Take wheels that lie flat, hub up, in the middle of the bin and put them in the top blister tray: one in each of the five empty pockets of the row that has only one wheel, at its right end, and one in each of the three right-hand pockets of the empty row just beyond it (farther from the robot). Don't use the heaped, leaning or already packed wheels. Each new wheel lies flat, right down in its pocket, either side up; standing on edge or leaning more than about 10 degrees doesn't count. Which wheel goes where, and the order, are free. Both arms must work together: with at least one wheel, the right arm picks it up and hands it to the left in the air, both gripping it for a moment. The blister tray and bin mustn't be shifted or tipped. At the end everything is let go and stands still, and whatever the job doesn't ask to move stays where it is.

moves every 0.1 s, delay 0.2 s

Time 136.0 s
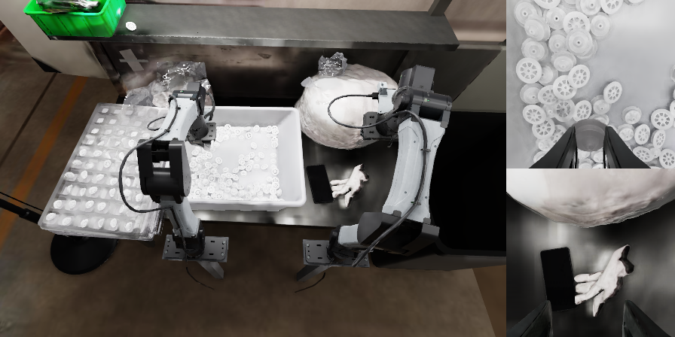C562 R582651361501590544600501496046 L456697381506599510600494499020

L460481527505505501500
L460483526504505501500
L459484527504505501500
L459486527504504502500
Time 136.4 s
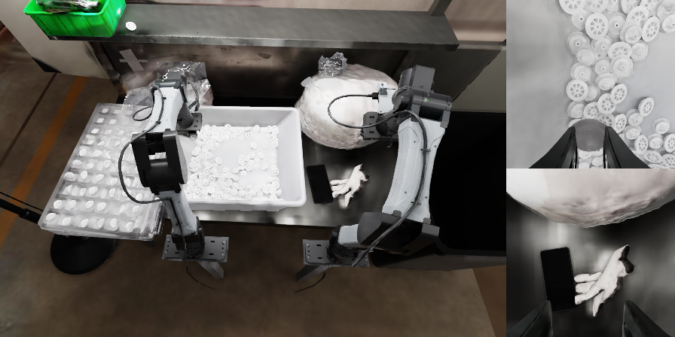C562 R582651361501590544600501496046 L444693389505599512600495497020

L471488519504504501500
L471491518504504501500
L467492520504504501500
L461493523505503502500
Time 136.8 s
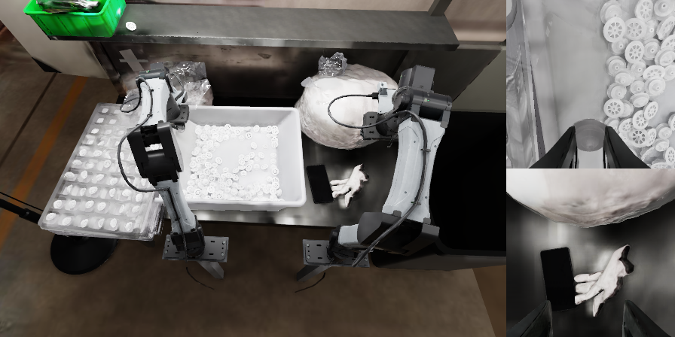C562 R582651361501590544600501496046 L434692396504599513600496495020

L469494516503503501500
L474495513503503501500
L477495513503503501500
L477496513503502501500
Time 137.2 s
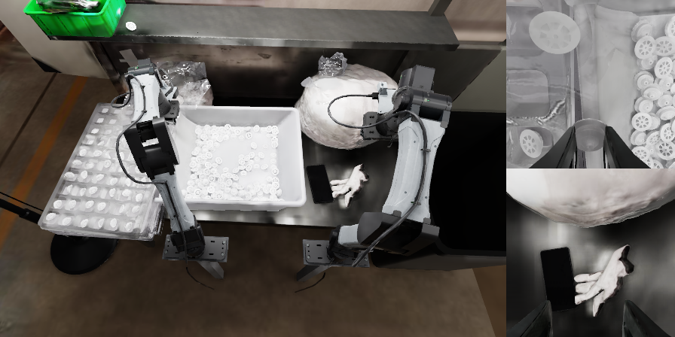C562 R582651361501590544600501496046 L425692401504599515600497493020

L479496511503502501500
L482495509503502501500
L483494507503501501500
L484494506
